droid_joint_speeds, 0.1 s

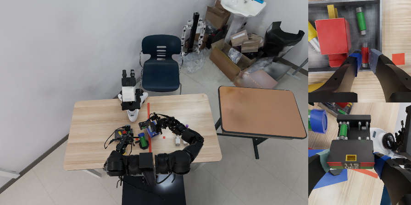R joints 50 34 -68 79 -14 33 24, 342 3 174, 24 75 -61, 72 28 63, 54. L joints -12 -22 30 75 -31 21 45, 307 164 21, 42 0 -91, -1 -100 0, 9. Camera -182 -38 1380, 51 0 -86, -4 -100 -2

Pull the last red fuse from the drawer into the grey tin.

[0.00, 0.00, 0.00, 0.00, 0.00, 0.00, 0.00, 0.87, 0.00, 0.03, -0.01, -0.09, 0.00, -0.02, -0.06, 1.00]
